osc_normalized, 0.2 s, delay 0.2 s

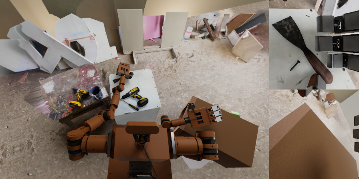R 286 -445 282, 53 -4 -85, 50 82 28, 114, tips -129 -30 147, -226 -162 111, -204 -195 108, -175 -220 96. L 776 171 13, -21 25 -94, 71 70 2, 12, tips -136 64 124, -129 99 112, -83 104 113, -60 128 102. Camera -129 26 1310, 49 2 -87, 2 -100 -2

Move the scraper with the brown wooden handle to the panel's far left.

[0.000, 0.000, 0.000, 0.000, 0.000, 0.000, -1.00, 0.000, 0.000, 0.000, 0.000, 0.000, 0.000, 0.000, 0.000, 0.000, 0.000, 0.000, 0.000, 0.013, 0.005, 0.035, 0.002, -0.026, 0.007, 0.43, 0.008, -0.008, 0.010, -0.017, 0.028, 0.059, -0.146, 0.158, 0.074, -0.136, 0.157, 0.067]
